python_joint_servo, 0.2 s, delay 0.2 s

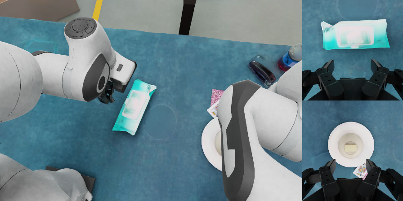R joints -21 -38 22 -166 16 126 123, 299 -256 197, -6 0 -100, 3 100 0, 63. L joints -14 -10 1 -163 -15 153 56, 351 162 112, -1 -11 -99, -98 18 -1, 76. Camera 81 -21 891, 31 8 -95, 24 -97 0
right.servo_j([-0.364, -0.656, 0.383, -2.901, 0.285, 2.197, 2.143])
right.gripper.move(0.063)
left.servo_j([-0.238, -0.181, 0.016, -2.850, -0.256, 2.671, 0.971])
left.gripper.move(0.076)

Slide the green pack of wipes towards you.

right.servo_j([-0.381, -0.658, 0.400, -2.900, 0.300, 2.195, 2.131])
left.servo_j([-0.208, -0.280, 0.002, -2.869, -0.189, 2.586, 0.908])
